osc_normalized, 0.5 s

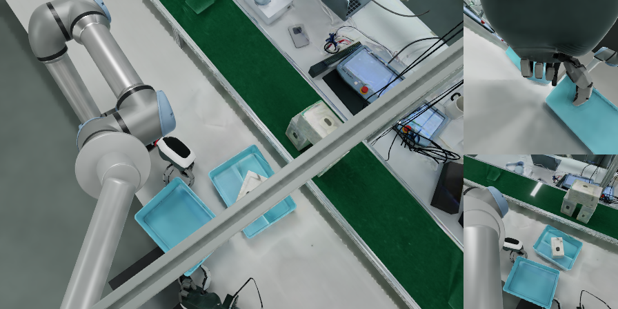R -15 24 88, 30 95 3, -95 30 6, 66, tips 33 71 198, 39 154 204, 32 113 125, 3 132 142, -23 143 118. L 108 349 70, -52 -78 -36, 85 -48 -19, 69, tips -24 74 200, -29 157 206, -19 114 124, -3 124 104, 16 127 84. Camera 152 3 1516, 14 23 -96, 86 -51 0

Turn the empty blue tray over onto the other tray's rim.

[0.019, 0.000, 0.048, 0.000, -0.075, -0.012, 0.12, 0.000, 0.000, 0.000, 0.000, 0.000, 0.000, 0.000, 0.000, 0.000, 0.000, 0.000, 0.000, 0.000, 0.000, 0.000, 0.036, -0.007, 0.091, 0.005, -0.076, -0.014, 0.14, 0.000, 0.000, 0.000, 0.000, 0.000, 0.000, 0.000, 0.000, 0.000, 0.000, 0.000, 0.000, 0.000, 0.000, 0.000]
